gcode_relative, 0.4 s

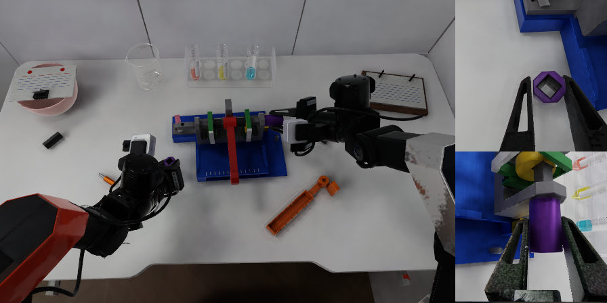R 450 -93 102, 43 77 -47, 71 4 71, 25. L 370 141 51, 79 -25 -56, -12 -96 27, 25. Camera 68 17 696, 46 -1 -89, -1 -100 0

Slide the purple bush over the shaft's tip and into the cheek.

T1 G91 G1 X0.0 Y0.0 Z0.0 A0.0 B0.0 C0.0 S13.9
T2 G91 G1 X-4.8 Y4.4 Z11.1 A-11.1 B6.6 C6.4 S14.0
